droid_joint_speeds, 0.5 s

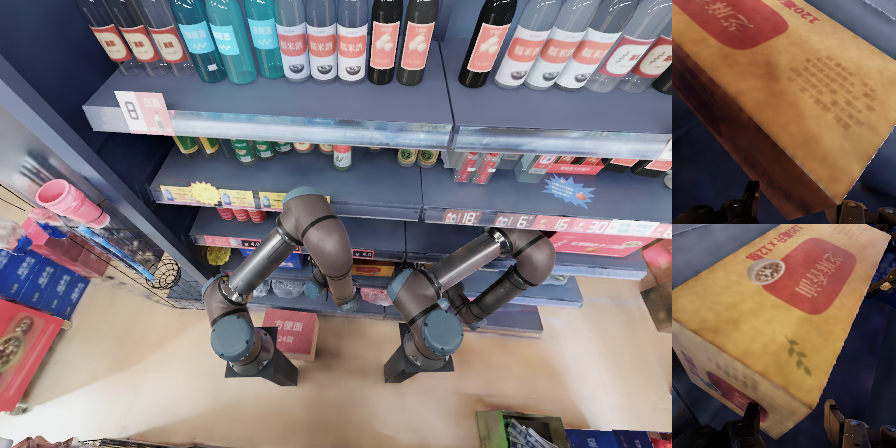R joints 29 -7 117 -6 10 -223, 434 -270 -522, 85 50 -17, -12 50 86, 55. L joints 27 -38 123 -50 56 108, 473 -9 -522, 81 -35 -47, -8 73 -68, 54. Camera -196 -11 729, 55 1 -83, -2 -100 -2

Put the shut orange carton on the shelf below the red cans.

[0.00, 0.00, 0.00, -0.01, 0.00, 0.01, 0.39, 0.00, 0.00, 0.00, -0.01, 0.00, 0.00, 0.39]
